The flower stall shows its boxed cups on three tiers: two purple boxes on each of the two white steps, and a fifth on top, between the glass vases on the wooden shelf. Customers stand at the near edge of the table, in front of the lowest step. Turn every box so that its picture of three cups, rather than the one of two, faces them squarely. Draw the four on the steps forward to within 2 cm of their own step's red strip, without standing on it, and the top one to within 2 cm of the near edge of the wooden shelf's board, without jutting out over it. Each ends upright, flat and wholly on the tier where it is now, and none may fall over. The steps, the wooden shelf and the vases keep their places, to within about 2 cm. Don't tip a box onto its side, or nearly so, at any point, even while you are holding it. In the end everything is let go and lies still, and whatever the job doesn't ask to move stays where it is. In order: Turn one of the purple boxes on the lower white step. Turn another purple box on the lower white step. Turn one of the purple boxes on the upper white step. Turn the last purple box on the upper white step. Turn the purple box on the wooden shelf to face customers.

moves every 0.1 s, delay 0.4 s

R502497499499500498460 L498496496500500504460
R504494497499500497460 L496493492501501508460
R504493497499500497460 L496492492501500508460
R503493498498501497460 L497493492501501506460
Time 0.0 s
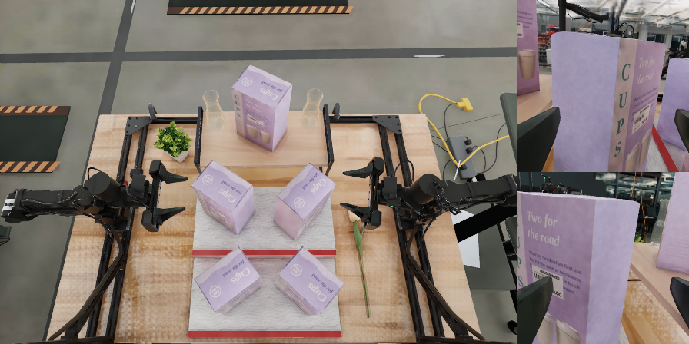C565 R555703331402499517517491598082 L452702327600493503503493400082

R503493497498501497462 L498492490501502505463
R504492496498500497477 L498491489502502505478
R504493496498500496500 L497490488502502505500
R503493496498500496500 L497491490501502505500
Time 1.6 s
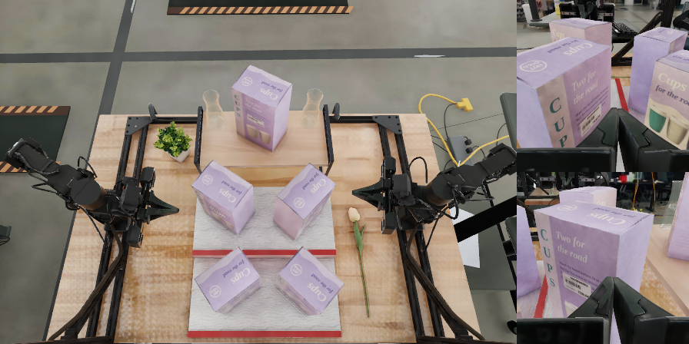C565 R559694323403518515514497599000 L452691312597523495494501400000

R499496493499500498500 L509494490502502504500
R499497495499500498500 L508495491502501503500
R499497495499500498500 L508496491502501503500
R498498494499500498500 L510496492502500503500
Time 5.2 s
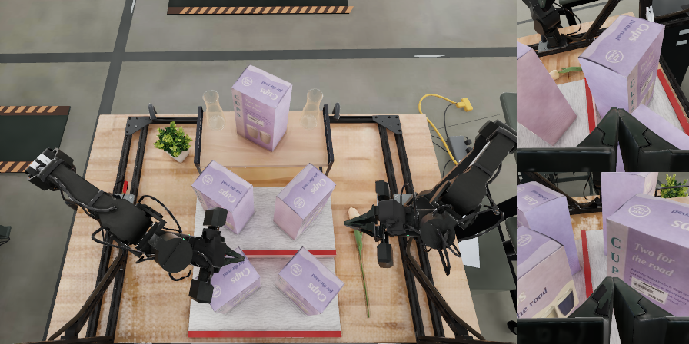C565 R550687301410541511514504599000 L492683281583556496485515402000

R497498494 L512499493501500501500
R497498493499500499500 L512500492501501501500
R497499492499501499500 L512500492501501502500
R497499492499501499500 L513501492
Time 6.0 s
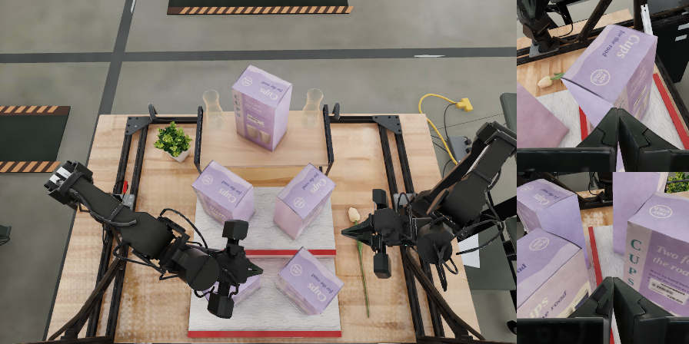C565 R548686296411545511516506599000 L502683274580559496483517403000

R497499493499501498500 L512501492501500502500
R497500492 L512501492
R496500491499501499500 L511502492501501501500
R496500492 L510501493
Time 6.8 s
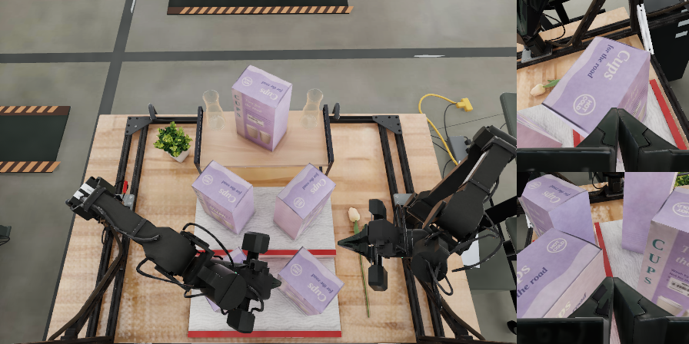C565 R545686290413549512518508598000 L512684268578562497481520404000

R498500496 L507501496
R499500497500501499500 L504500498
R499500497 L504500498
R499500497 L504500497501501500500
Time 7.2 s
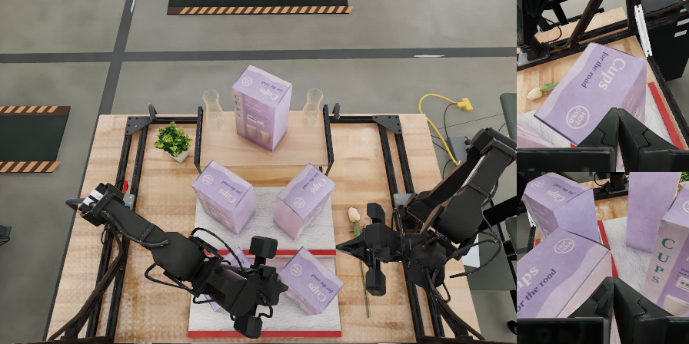C565 R544686288414550511518508598000 L515685266578563497480520404000

R498500497 L505501497
R498500497499500500500 L504501498
R499500497 L504500498
R499500496 L504501498
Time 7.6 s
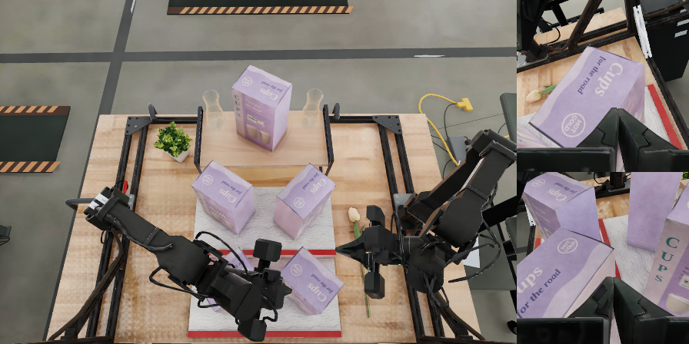C565 R544686286415551512519508598000 L517685265578563497480521404000

R498500496500501499500 L505501498
R498500497 L505501498
R499500498 L504501497
R499500497 L504500497501501500500
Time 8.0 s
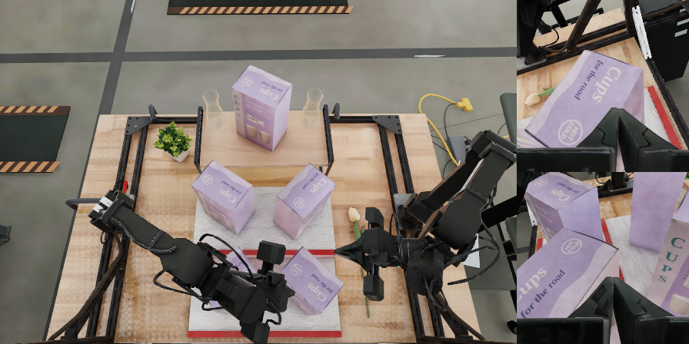C565 R543686285415551512519509598000 L518685264578563497479522405000

R498500496499500499500 L504500497
R498500497 L504501497
R499500498 L503500498
hold
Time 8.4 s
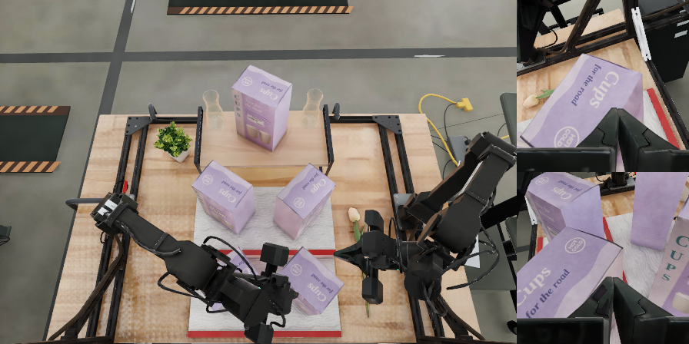C565 R542686284416552512520509598000 L520686263578563497479522405000

hold
hold
hold
R499505500 L498506500499499502500
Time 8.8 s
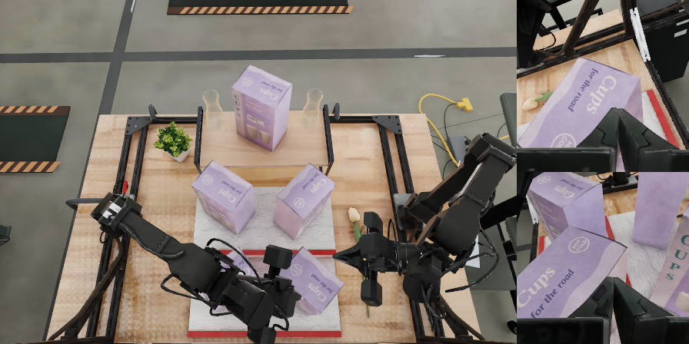C565 R542686283416553512520509598000 L521686263578563497478523405000

R498509501 L497512500498499502500
R497514501 L497515500498499503500
R497513501 L497515500498499502500
R499509500 L498508501
R500509500 L499510500498498502500
R500513500499500499500 L500512500498498504500
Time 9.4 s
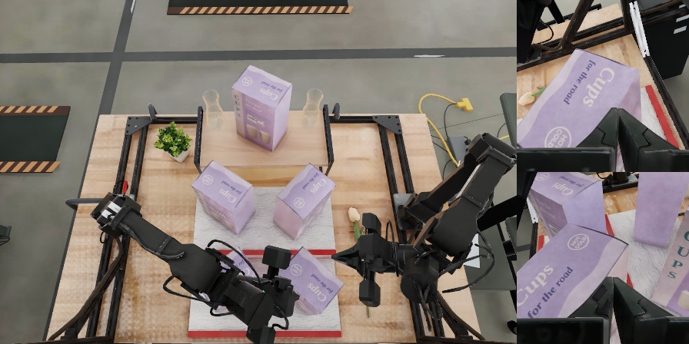C565 R541689283416553512520510597000 L520690262576565497478521405000

R500513500 L500510500497498503500
R500512500 L500513500
R500513499 L501514501
R500515499 L501515501
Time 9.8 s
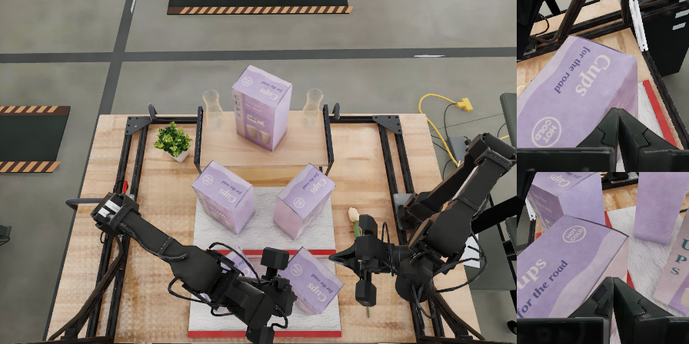C565 R541694283416553512520510597000 L519694262574567497480517403000

R500512500 L501511501
R499512498 L502509502
R497513497 L503512504
R497511498 L502510503
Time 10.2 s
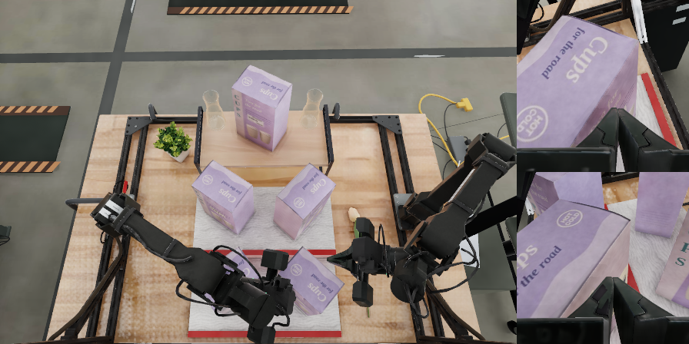C565 R541698283416554512520510597000 L520700263573568497481516403000

R496506495 L504505505
R494504492 L507502507
R493501492 L508501508
R494498493 L507499507
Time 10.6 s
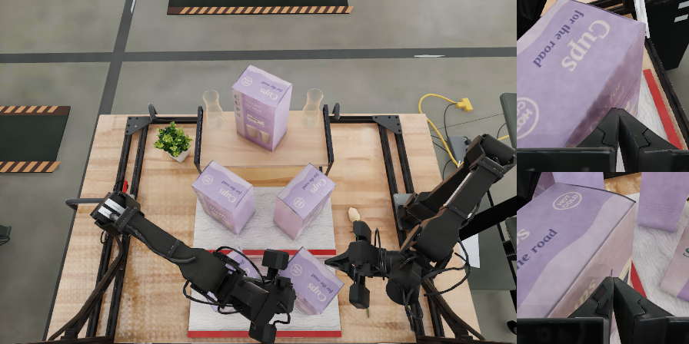C565 R540703282416554512520511597000 L520704264573568497481515403000

R496495495 L505495507
R498492497 L504492507
R500491497 L503492507
R501492495500500501500 L502492508
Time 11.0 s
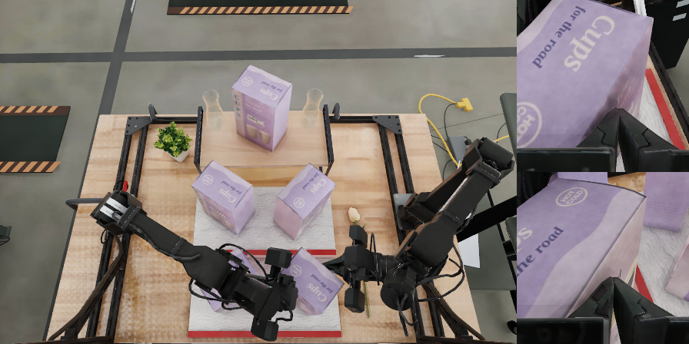C565 R538704281417554513521509597000 L522704264572569494478514403000

R503495492501501502500 L500494509499499500500
R505496489502501502500 L498496509498499501500
R506496488502501502500 L497496511497499502500
R506497487503501501500 L497495511497499502500
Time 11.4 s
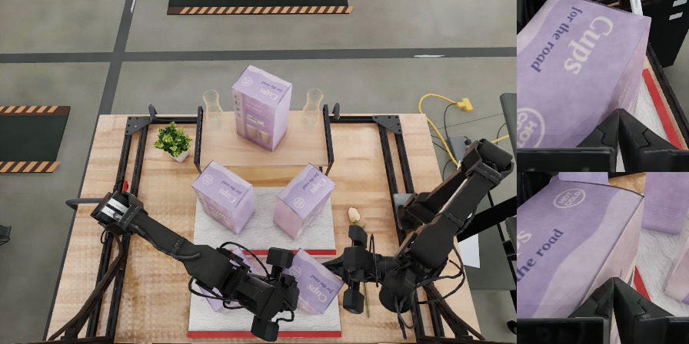C565 R538702280417554514521508597000 L522703264572570493477514404000

R504498486503501501500 L498496512497498503500
R503497486503501501500 L499496511497498502500
R502497486503502502500 L500495511497499502500
R501497487504502502500 L501495511497500502500
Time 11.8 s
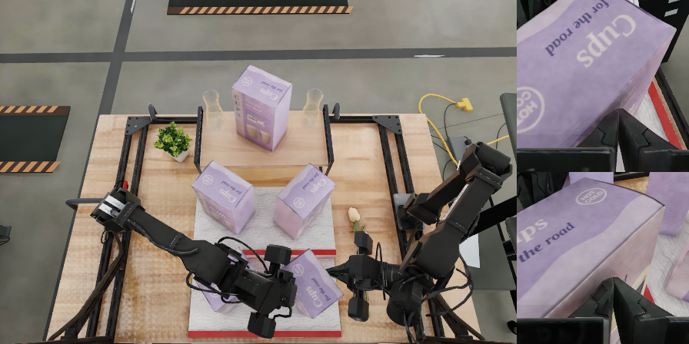C565 R540701276416552517522504597000 L519702266568572490476509403000

R499497487504502502500 L503495509
R497496488503502501500 L505494508498500500500
R496497488503503502500 L505495507498502500500
R495497489503503503500 L506495506497502500500
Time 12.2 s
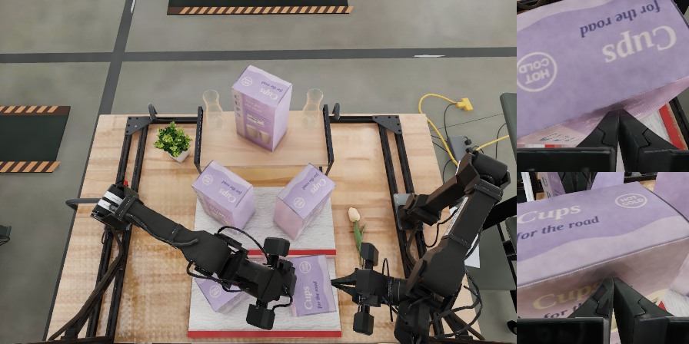C565 R541701269416550520523500597000 L518702270565575488477505403000

R494497489503503503500 L507496504497503499500
R493496490503503503500 L507495502497503498500
R493496490503503504500 L508496501497504497500
R493497491503503505500 L508495499498505496500
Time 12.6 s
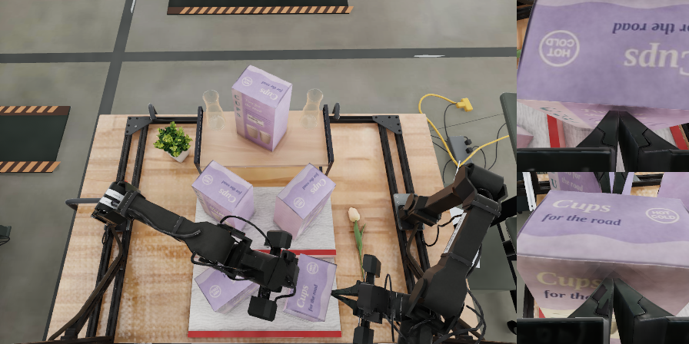C565 R541700264415547525526496597000 L519702273563576485475502403000

R494497496502503503500 L505496498498504497500
R494497497502503503500 L505496497498504497500
R494497496502503504500 L505496497498505497500
R494497496502502504500 L505496496498505497500
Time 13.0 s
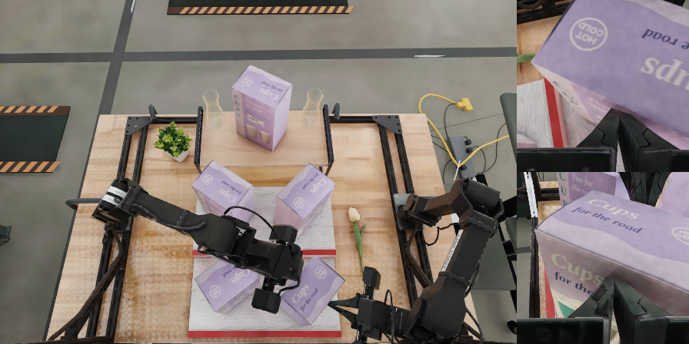C565 R539700258414543528528493596000 L522701275564574481472500404000

R494497497502502503500 L505496495498505496500
R494498497502503503500 L505496495498504497500
R494497497502503504500 L504497494498504497500
R495497498502502503500 L503496494498504497500
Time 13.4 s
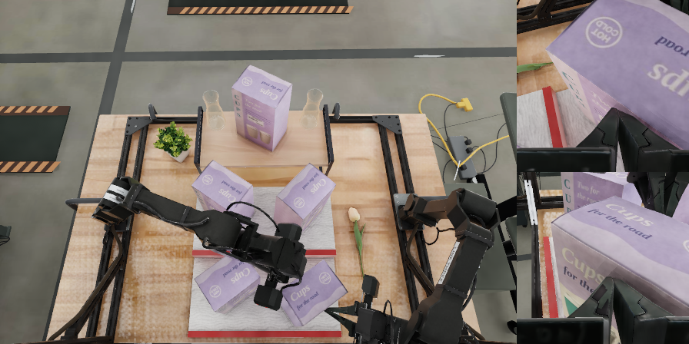C565 R537700256413539531530492595000 L524701275565572477467500406000

R495497499502502502500 L503496494498504497500
R495498499502502502500 L502495493498505498500
R495498499502502502500 L503496494498504498500
R495498500502502502500 L503497494498504498500
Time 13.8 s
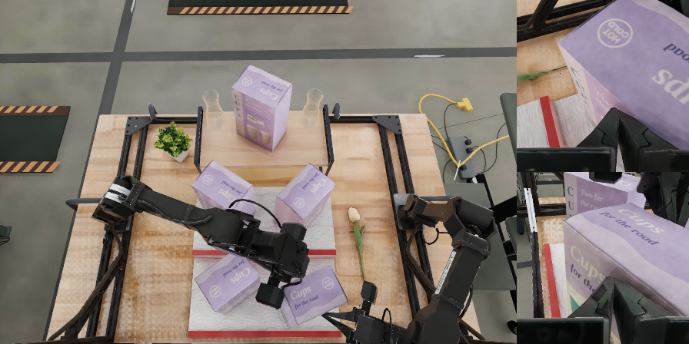C565 R535700253413535534533491594000 L526701274566570473463499407000

R496498499502502502500 L502497493499504498500
R496498500502502502500 L502496494499504498500
R496497500 L501497493499504498500
R496498500502501502500 L502497493499504498500
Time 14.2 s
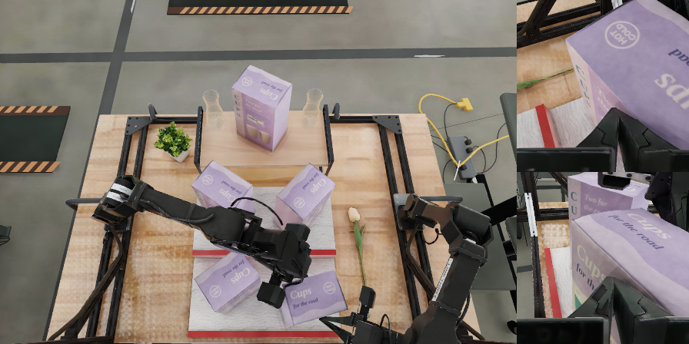C565 R534699252412533536534490593000 L528700274566568469460498409000

R496498499502502502500 L502496492498504498500
R496498499503502502500 L502496493498504498500
R496497500 L501496493499504498500
R496498501502501502500 L502496493499504498500
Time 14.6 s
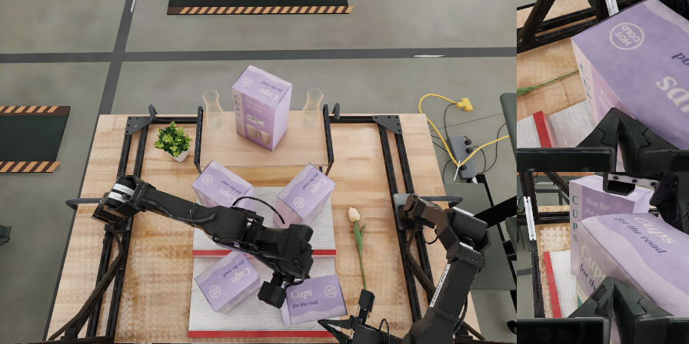C565 R533699250412530537535489593000 L529700273566567467456498410000

R496498500502501502500 L502496492499504498500
R497497501 L500497493499503499500
R498497502 L499496494
R498498503 L499496494
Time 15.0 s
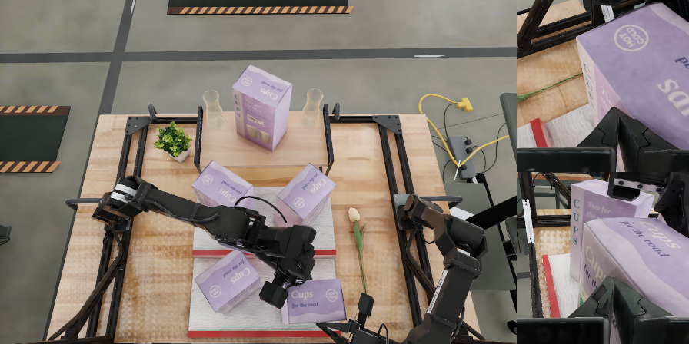C565 R532699249412528539537488592000 L530700272566566464453498412000

R498499503 L499497495
R499499503 L498497495
R499499503 L498497495
R499499503 L499497495
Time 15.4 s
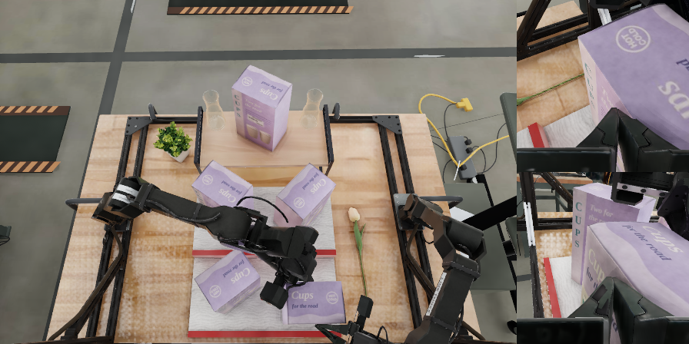C565 R531699249412527539537487592000 L530700272566565463452498412000

R498498503 L499497495
R498498503 L499497495
R499498503 L498497495
R499498503 L499496495
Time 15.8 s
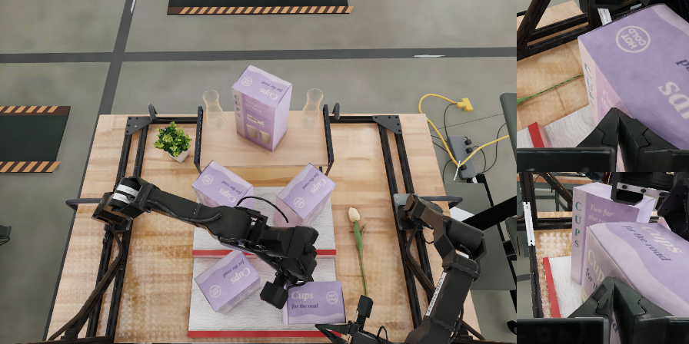C565 R531699249412526539537487592000 L530700272566565463452498412000

R498498503 L499497495
R498498503 L499496495
R499498503 L498497495
R499498500 L499497492
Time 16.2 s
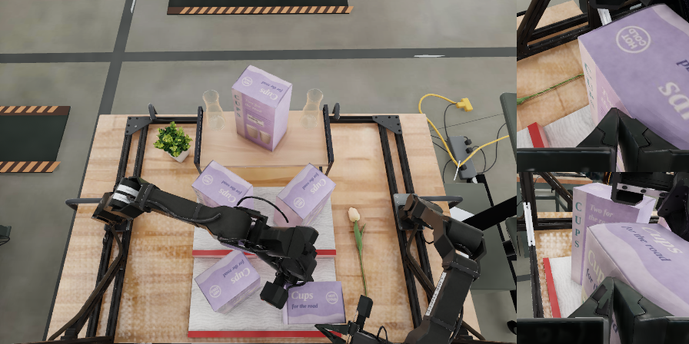C565 R531699249412526539537487592000 L530700272566565463452498412000

R498499498 L500498490
R498499497 L500498490
R497499498 L500498490
R497501500 L499499492
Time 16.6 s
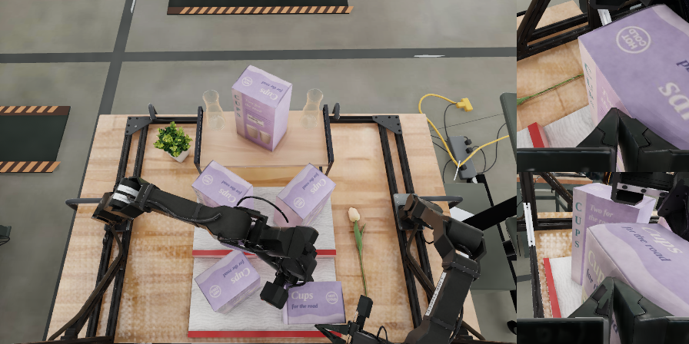C565 R531699248412526539537487592000 L530700271566565462452498412000

R498503503 L499501494
R499504504 L500503495
R499505503 L500502495
R501504502 L502502496
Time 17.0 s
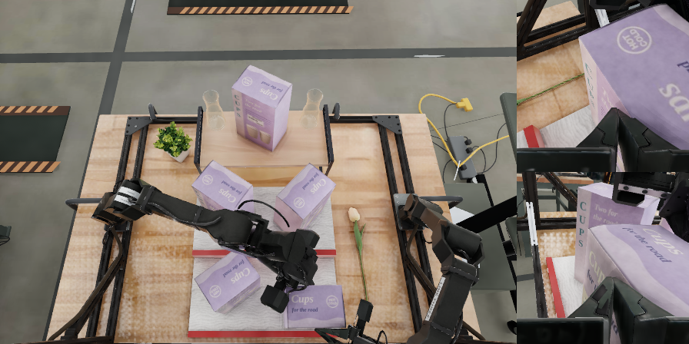C565 R531699246412526539537487592000 L531701269566566463452498413000

R503504502 L504502498
R502503497 L502501502
R499502493 L500501506
R498498490 L499497509
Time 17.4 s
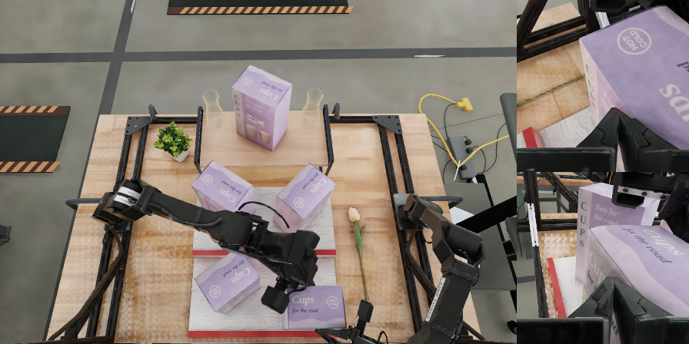C565 R532700246411525539537488592000 L531701269567564462452499413000

R500493490 L500494510
R500488493 L500488507
R500486497 L500485504
R500489499 L500487502
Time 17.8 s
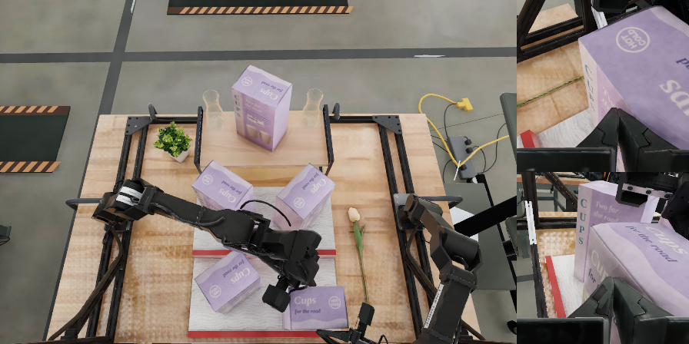C565 R531701245412525541538486591000 L532702270565564460450497414000

R501489499 L500488501
R500487500 L500488500
R500485500 L501485500
R500491500 L501491500
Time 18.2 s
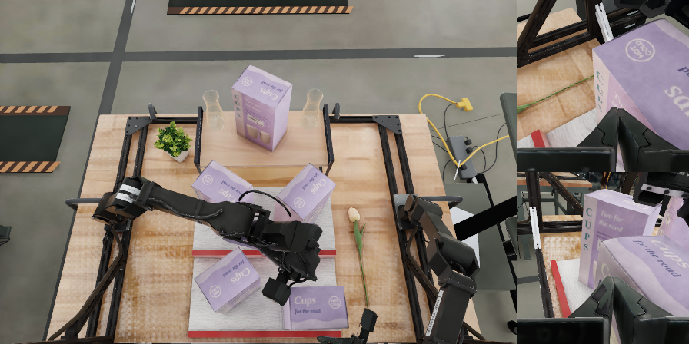C565 R531696242412525540538487591000 L532696272566564460450497414000

R497496501499499498500 L494495501500498500500
R495497501498499496500 L489497502499496500500
R494495502498498496500 L486497502499494501500
R494494502497498496500 L486496501499494501500
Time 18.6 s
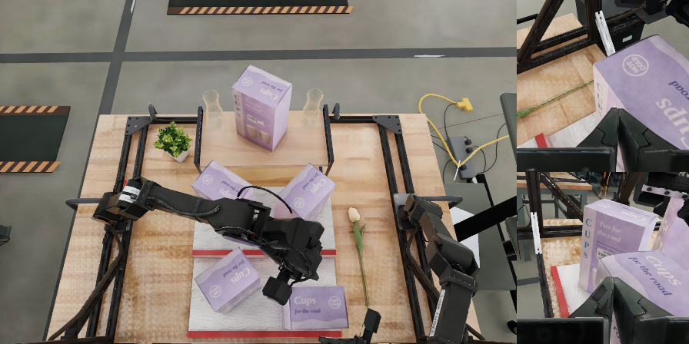C565 R532691242412525541538486591000 L532691272566564460450497414000

R493495502498498496500 L486496501500495501500
R492496502498499496500 L486497502500495500500
R492498503499499496500 L486498503500495500500
R491499502497499496500 L486498503499494500500
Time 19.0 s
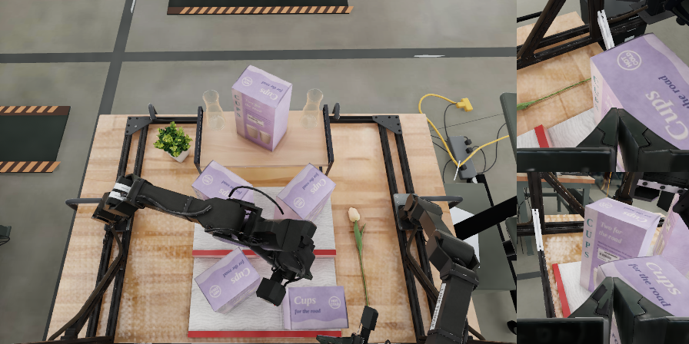C565 R529689243412531537535487593000 L527690273567564463455496411000

R491501502497498496500 L486498503499494500500
R491500502497498496500 L486498503499495500500
R491500502498498496500 L485499503499495501500
R492499502498499497500 L488498503499495501500
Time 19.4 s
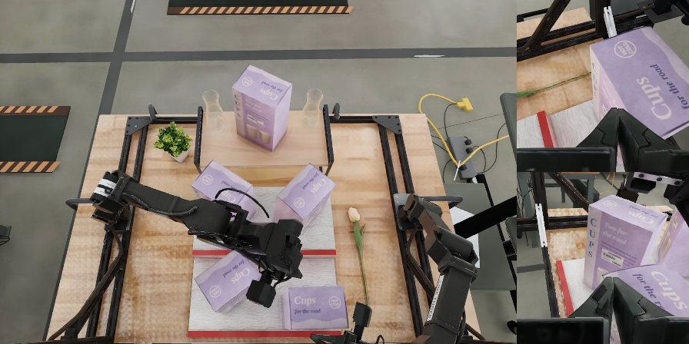C565 R526688244414537535533488593000 L521689273569564468461496408000

R491500503498499497500 L488498503500495500500
R491500503498498497500 L487499503500496500500
R489502503499498497500 L486500504499495500500
R490502503499498497500 L485500503499495500500
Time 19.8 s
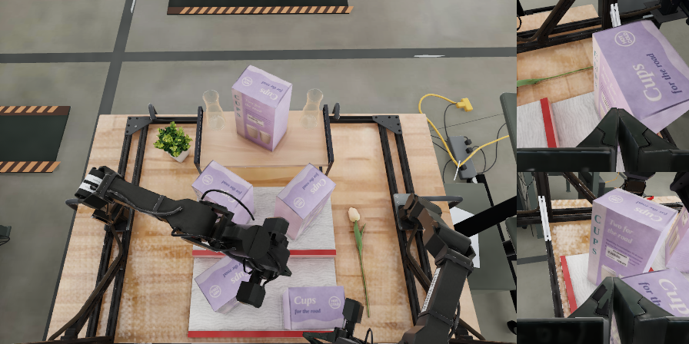C565 R522688245415542532531490595000 L516688274571564472468494405000

R490501504498498497500 L486500504499495500500
R489501504498498497500 L485499503499495500500
R491501503499498497500 L488499502499495500500
R491501503499498497500 L488499503499496499500
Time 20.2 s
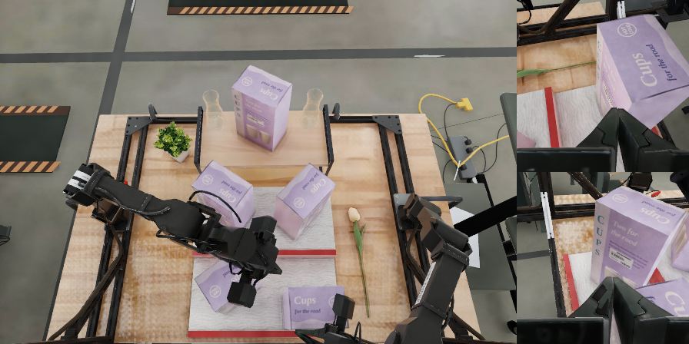C565 R518689246416546530529491595000 L510687276573564477474494404000

R491500504499498497500 L487500504499496499500
R490501504499497497500 L486501505499495499500
R489501505499497497500 L486501505499495499500
R489501504498497498500 L486500504499495499500
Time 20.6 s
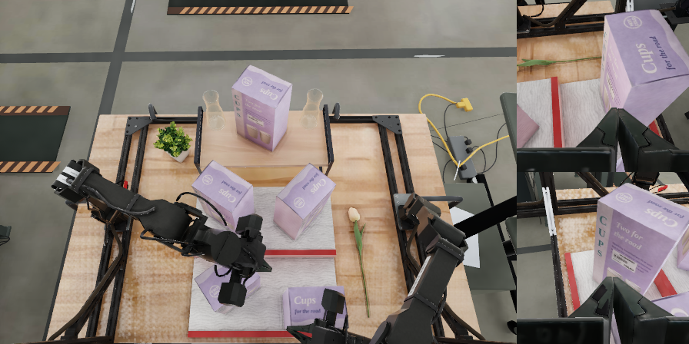C565 R515689247418550526526492596000 L505687276575564480480493402000

R490501504499498497500 L486500504499495500500
R492500504499498498500 L488500503499496500500
R492500504499497498500 L488501504500496499500
R490501504499497498500 L487502504500496499500
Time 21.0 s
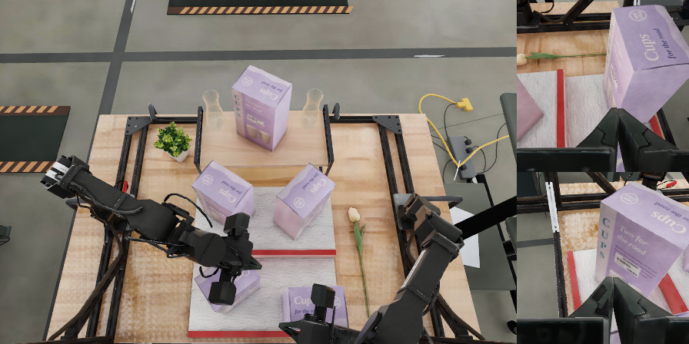C565 R510689249419554522522493597000 L499687278577562484486492401000

R490501505499497497500 L486502505499495499500
R490500506499497498500 L486501505499495499500
R490500505499497498500 L486501505499496499500
R490501505499497498500 L486501505499496499500
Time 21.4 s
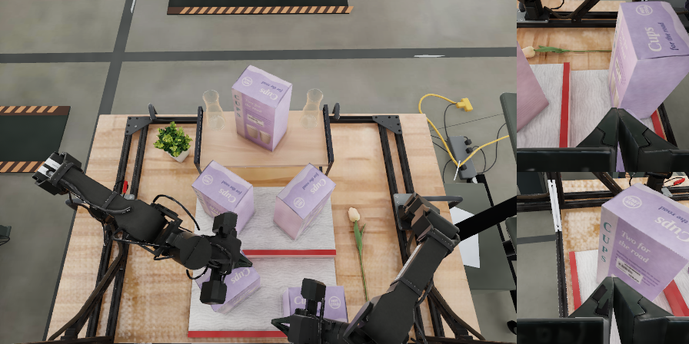C565 R506689251420557519519494598000 L494687279578561489492492401000

R492500504499497498500 L488502503499496499500
R492502504499497498500 L488502504499496499500
R491501505499497498500 L488503504499496499500
R491502505499497498500 L488503505499496499500
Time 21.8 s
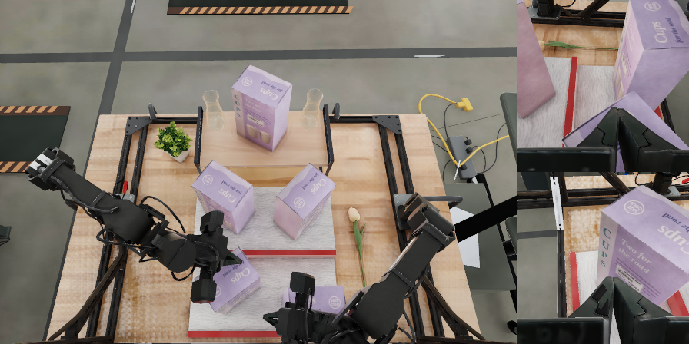C565 R502689253421560515515495599000 L488688281579560492497491400000

R492502505500498498500 L489503504500496499500
R493501504500498499500 L490503503
R494502504500498499500 L491502503499498499500
R495501504499498499500 L492502503499497499500
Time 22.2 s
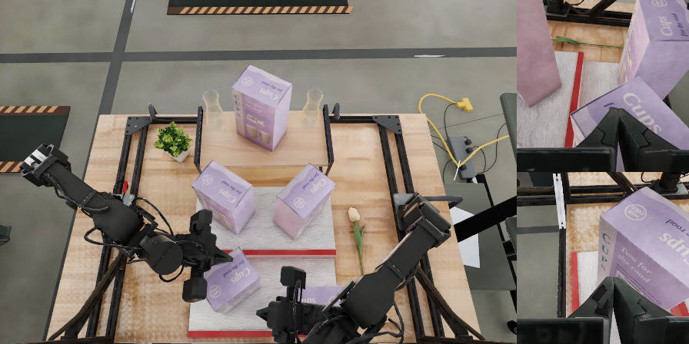C565 R499690255422562511511497599000 L483689282581559496503489401000

R495501503499498498500 L493502503
R496501502 L493502503500498499500
R497500501500498499500 L496501503
R497502502 L496501501
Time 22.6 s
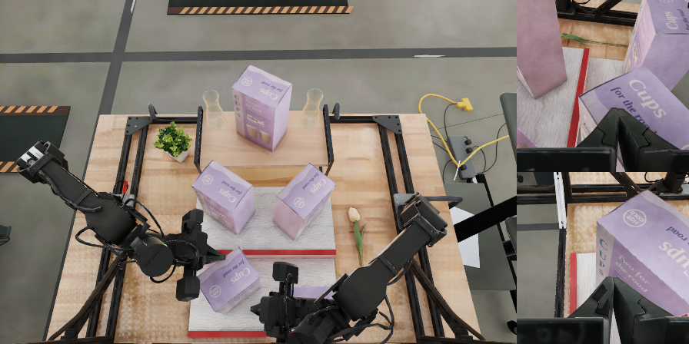C565 R496690257423563509509497600000 L479690283581558498506489401000

R497502502 L496501501499498500500
R497502502 L496502502
R497501502500499499500 L496502502
R497501502 L496503503500499499500
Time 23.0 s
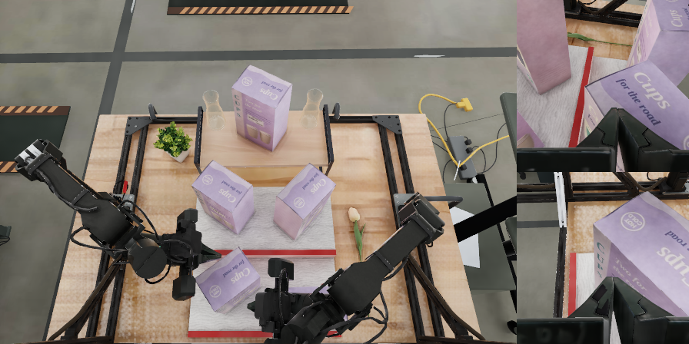C565 R495691258424565506506497600000 L477690284582557500507489401000

R497500503500498499500 L495503502
R497502502 L495502501500498499500
R497502501 L496501502
R497502502500499499500 L496502502
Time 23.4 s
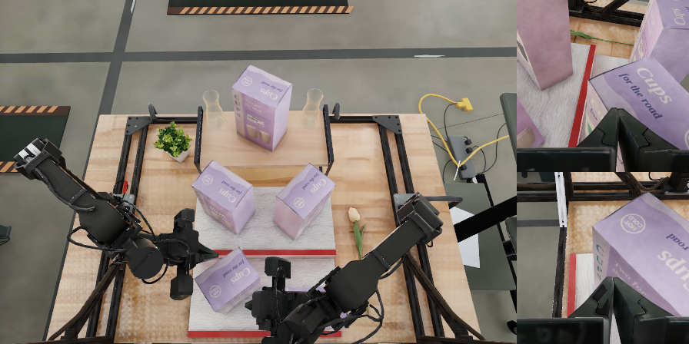C565 R493691259424565506506498600000 L476691285582557501509488401000

R497501502 L496502502500498500500
R497501502 L496502501
R498502501500499500500 L496502502
R499502501 L498501501
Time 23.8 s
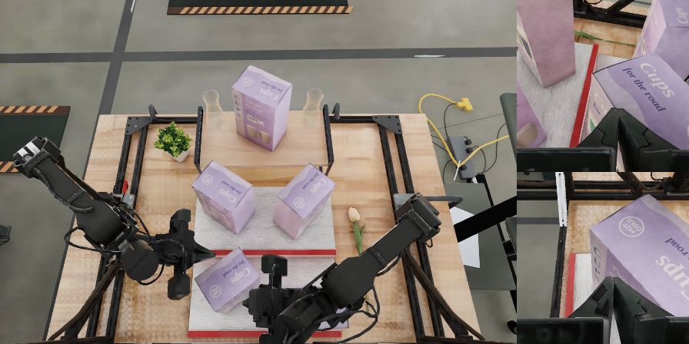C565 R492691260425566505504498600000 L474692285583556502511488401000

hold
hold
hold
hold
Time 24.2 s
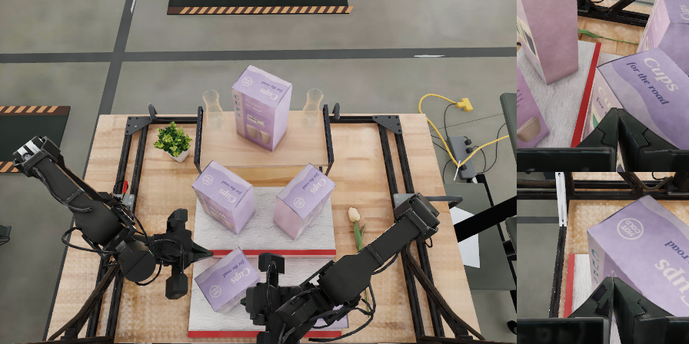C565 R491692260425566504503498600000 L472692286583556503512488402000

R500505502 L500506500
R500510503 L500512500
R499511503 L500514501
R499512501 L501513500
R500513501 L501513499
R500515501 L501514499
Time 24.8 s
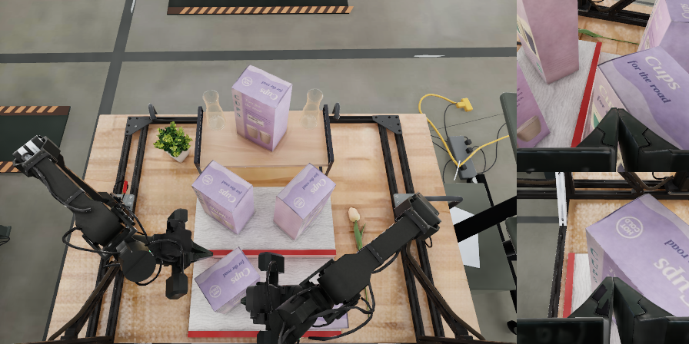C565 R491694261425566504503498600000 L472694286583556503512488401000

R500511500 L500512500
R498511502 L501512499
R497512503 L503513497
R498511503 L502512497
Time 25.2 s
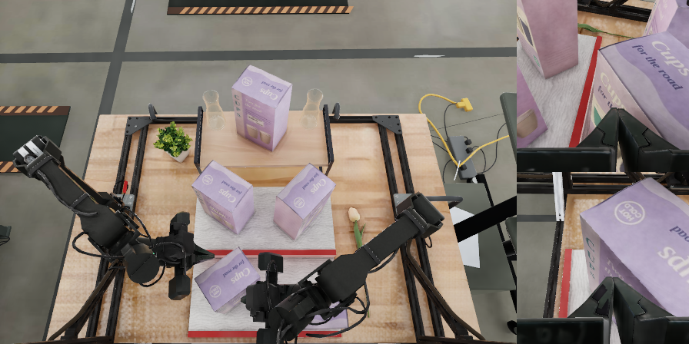C565 R491699262425566504503498600000 L473699285583556503512488401000

R496505505 L504506495
R494502508 L506503492
R493500510 L507500491
R494499508 L506498492
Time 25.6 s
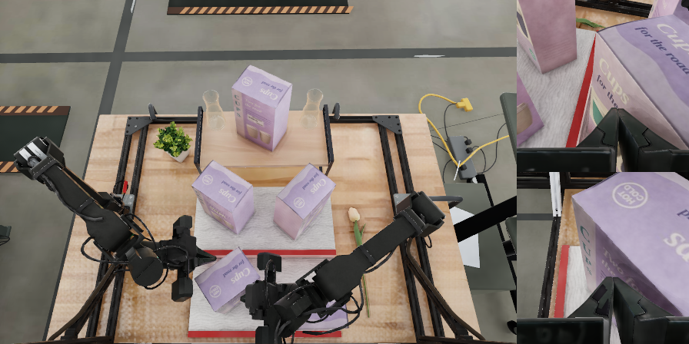C565 R490704263425566504503498600000 L473704284583556503512488401000

R496495507 L503495494
R497492505 L501492496
R498491507500501500500 L500491496499500499500
R499492506 L499492495
